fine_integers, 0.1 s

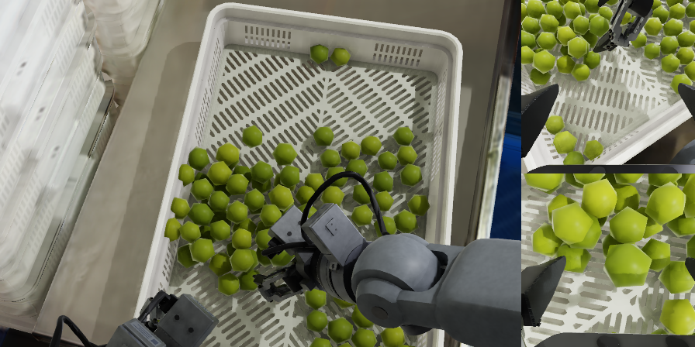R 505 -22 52, 44 38 -82, 66 -75 1, 98. L 377 64 161, 49 -49 -72, -71 -70 -1, 97. Camera 116 33 1101, 44 -3 -90, -7 -100 0
50469,-2159,5224,-26275,-9985,-8369,9791,37719,6434,16091,24728,-10387,10023,9719

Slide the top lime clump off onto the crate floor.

50127,210,5170,-27217,-8046,-8695,9838,37720,6441,16088,24725,-10366,10028,9798
